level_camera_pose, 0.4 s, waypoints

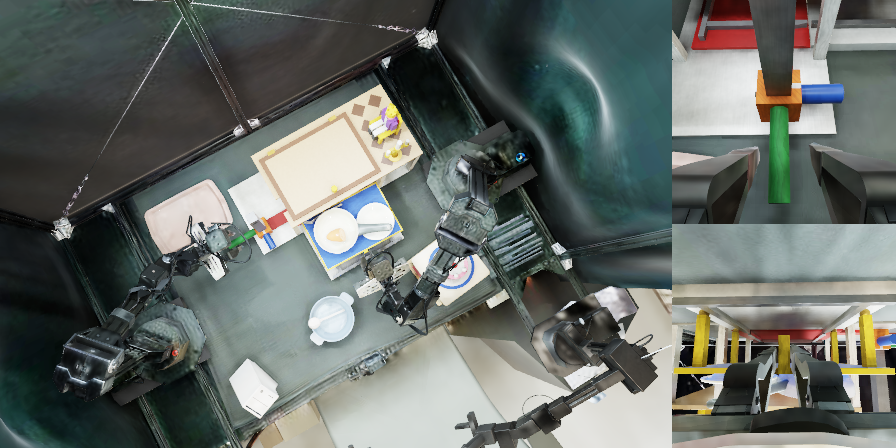R 85 1386 116, -41 47 78, -88 0 -47, 12. L -264 1379 144, 61 71 36, 49 1 -87, 35. Camera 1459, 0 99 14, 100 0 0
R521847279459547578412500453012 L434845286561571536549501413035

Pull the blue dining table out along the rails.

R524847276458547577412500452004 L434845286561571535549501413036
